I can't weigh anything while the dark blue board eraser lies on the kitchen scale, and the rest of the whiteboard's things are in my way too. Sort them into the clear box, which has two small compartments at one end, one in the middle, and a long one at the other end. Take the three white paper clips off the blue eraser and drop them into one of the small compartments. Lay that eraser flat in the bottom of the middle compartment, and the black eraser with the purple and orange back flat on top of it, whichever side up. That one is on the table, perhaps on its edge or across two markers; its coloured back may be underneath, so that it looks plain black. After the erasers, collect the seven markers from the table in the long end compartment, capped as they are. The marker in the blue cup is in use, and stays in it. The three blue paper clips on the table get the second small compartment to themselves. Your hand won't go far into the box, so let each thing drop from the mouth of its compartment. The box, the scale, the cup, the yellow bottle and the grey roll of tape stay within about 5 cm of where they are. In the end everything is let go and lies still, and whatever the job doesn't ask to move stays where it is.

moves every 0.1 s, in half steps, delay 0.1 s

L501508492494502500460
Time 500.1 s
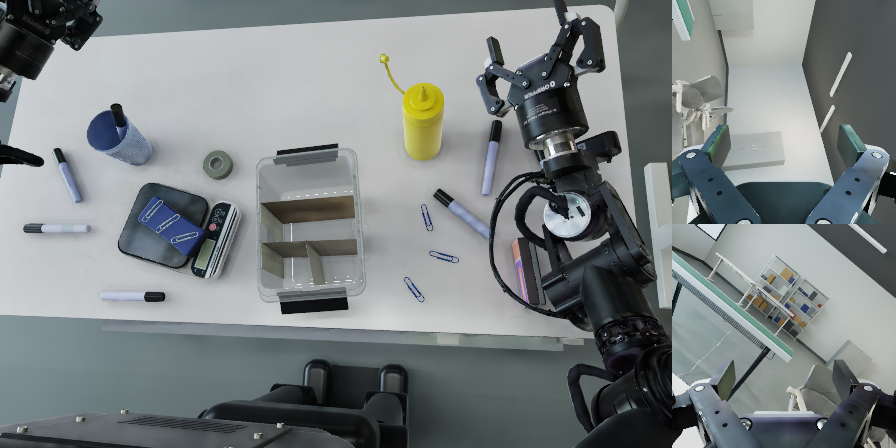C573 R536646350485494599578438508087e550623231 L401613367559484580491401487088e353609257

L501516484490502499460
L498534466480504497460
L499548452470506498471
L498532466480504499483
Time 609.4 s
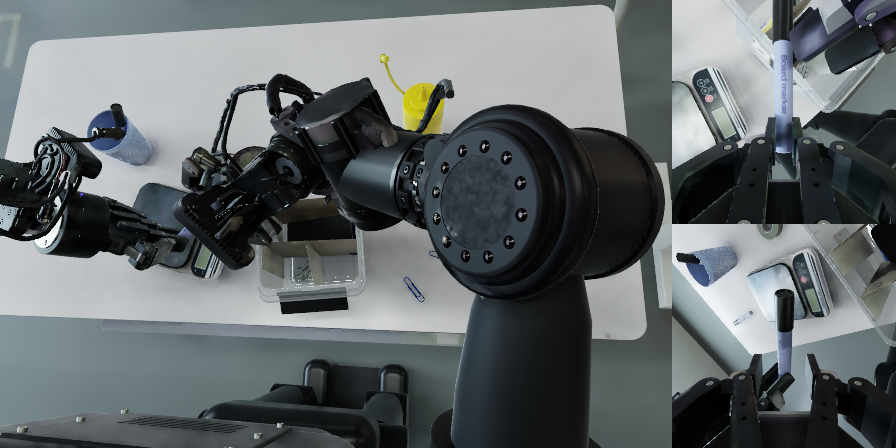C573 R432651289435576504558554439043e514563261 L420657282542591505571471436015e344574253

R488520499
R484524499
R486522499
R490518499500502500500
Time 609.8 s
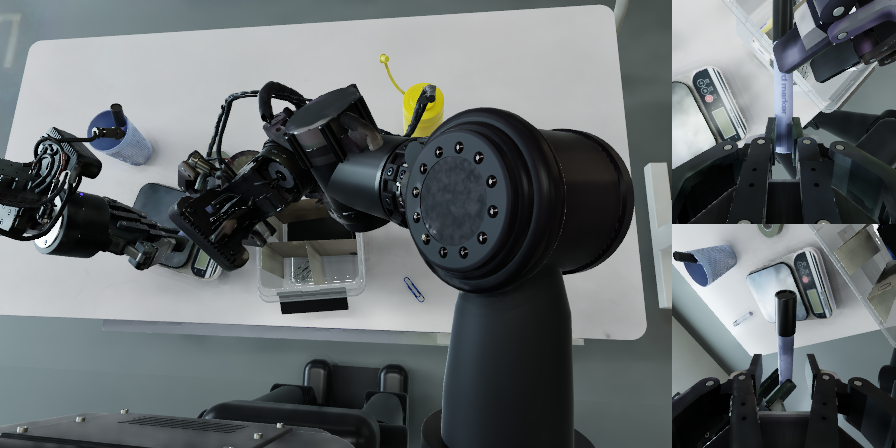C573 R429655289435576504558554439043e512565262 L420657282542591505571471436015e344574253

R490516501
R492516497
R492516499
R494512498
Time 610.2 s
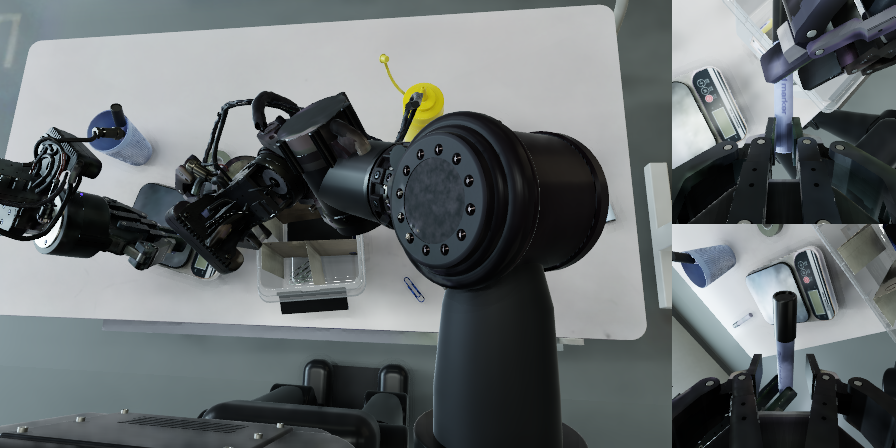C573 R427657289435575505558554439043e510568263 L420657282542591505571471436015e344574253

R494512500
R492512501
R496510500
R500506498
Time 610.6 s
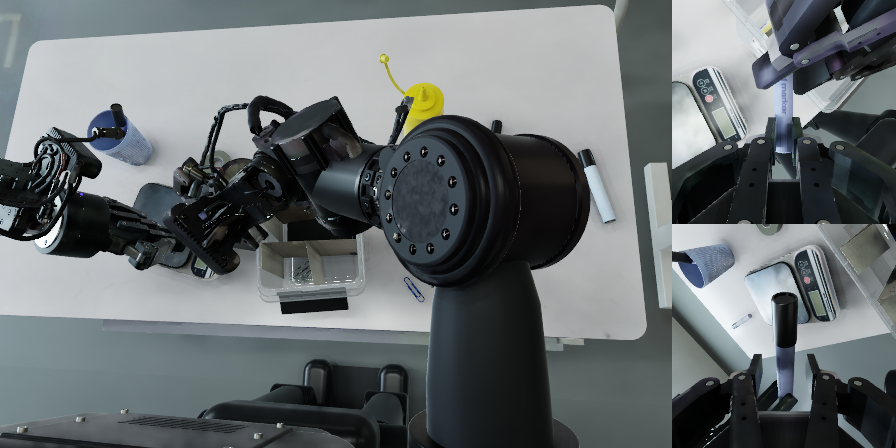C573 R425659289435576505558554439043e509569264 L420657282542591505571471436015e344574253

R502504500500500500460
R502502498500500500460
R502502498500500500469
R500502498500500500485
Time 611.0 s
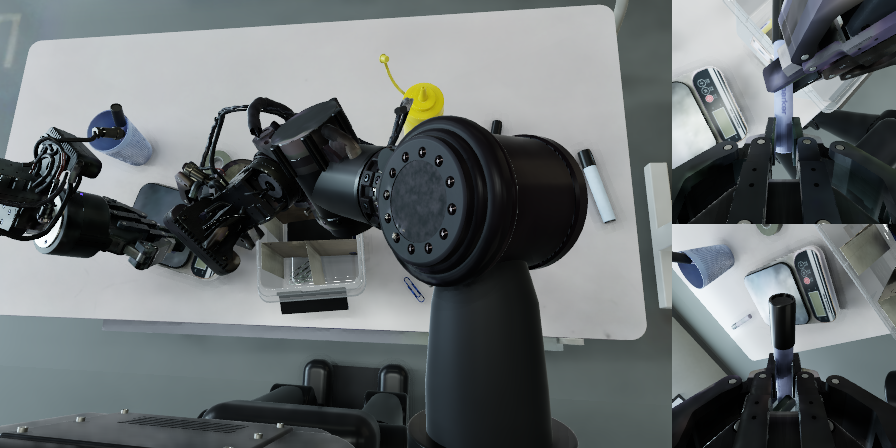C573 R426659289435575505558554439016e509569264 L420657282542591505571471436015e344574253

R500502498500500500485
R500502498498500500485
R500500500
hold
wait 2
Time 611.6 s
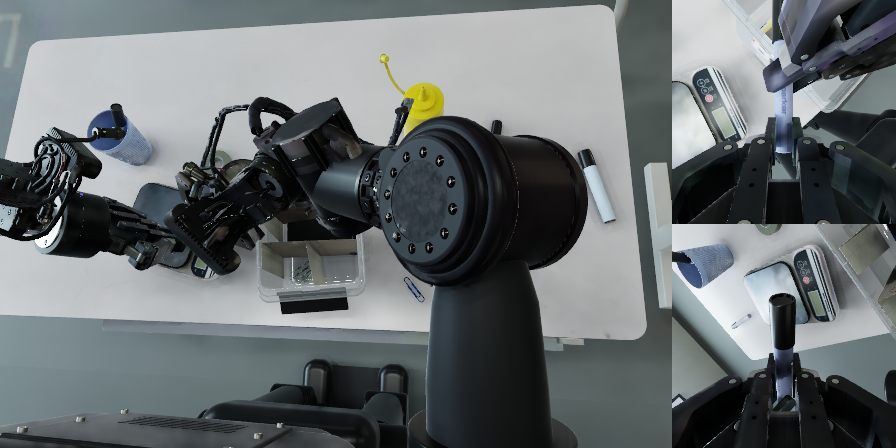C573 R426659289435575505558554438016e509570264 L420657282542591505571471436015e344574253

L500500500500500500526
L500500500500500500526
L500500500500500500522
L500500500500500500506
hold
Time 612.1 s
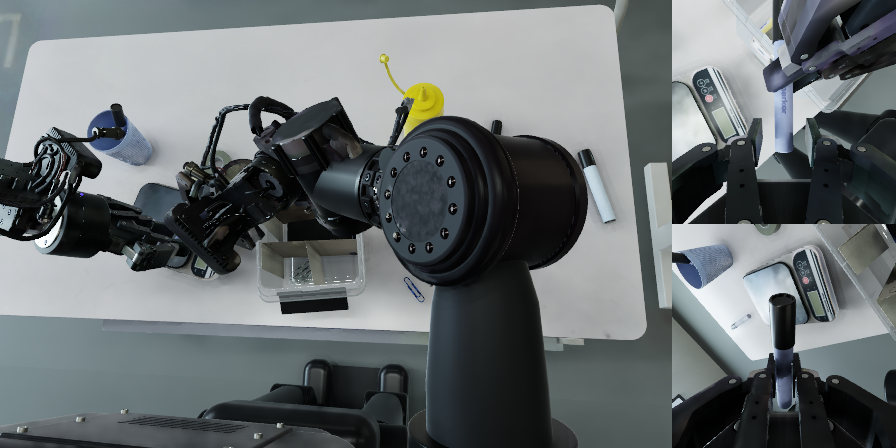C573 R426659289435576505558554438016e509570264 L420657282542591505571471436040e344574253

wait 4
R508502505498504498490 L496490500
R517502511496508496490 L492482499
R536506524491516493490 L476474502502502502500
R548508535487522491490 L462470503504504502500
